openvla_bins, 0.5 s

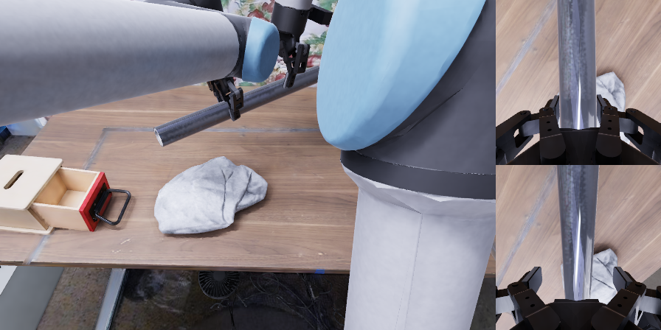R 64 -209 700, -17 76 62, 57 59 -57, 85. L -44 -131 675, 16 59 79, 56 60 -57, 41. Camera 621, 0 -69 -72

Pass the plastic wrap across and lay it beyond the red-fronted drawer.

128 127 127 128 128 128 255 128 128 128 128 128 128 4
